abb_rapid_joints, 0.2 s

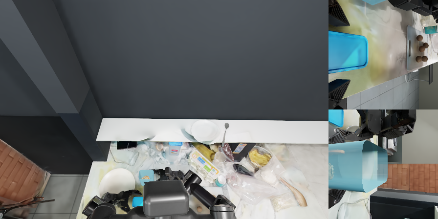R joints -19 -25 53 -77 -17 -15 46, 329 112 101, 0 97 -24, 100 0 1, 59. L joints 25 33 -5 -94 -6 -21 -68, 190 133 22, 0 -84 -54, -100 0 0, 94. Camera -53 10 1303, 65 -2 -76, 0 -100 3
T_ROB_R: MoveAbsJ [-18.9,-24.8,52.9,-76.7,-17.0,-14.9,45.8], vmax, fine, tool0;
T_ROB_R: g_MoveTo 58.9;
T_ROB_L: MoveAbsJ [24.9,32.7,-5.1,-94.3,-5.7,-20.7,-67.5], vmax, fine, tool0;
T_ROB_L: g_MoveTo 93.9;

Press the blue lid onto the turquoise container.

T_ROB_R: g_MoveTo 17.9;
T_ROB_L: MoveAbsJ [24.2,32.3,-5.5,-93.5,-5.6,-21.0,-67.5], vmax, fine, tool0;
T_ROB_L: g_MoveTo 53.0;
